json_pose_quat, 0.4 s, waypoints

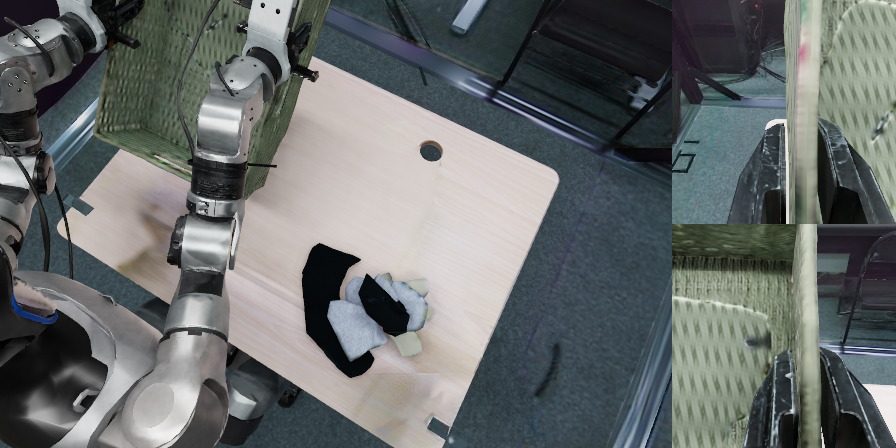R 496 19 295, 96 9 -28, 8 -100 -4, 9. L 431 271 279, 95 7 -31, 6 -100 -4, 11. Camera 123 -249 762, 28 16 -94, 49 -87 0
{"right": {"position": [0.496, 0.019, 0.295], "rotation": [0.040, -0.799, -0.018, -0.599], "gripper": 0.009}, "left": {"position": [0.431, 0.271, 0.279], "rotation": [0.034, -0.809, -0.010, -0.586], "gripper": 0.011}}

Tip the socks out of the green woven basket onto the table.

{"right": {"position": [0.485, 0.036, 0.285], "rotation": [0.043, -0.822, -0.026, -0.567], "gripper": 0.000}, "left": {"position": [0.420, 0.286, 0.270], "rotation": [0.039, -0.831, -0.015, -0.554], "gripper": 0.000}}
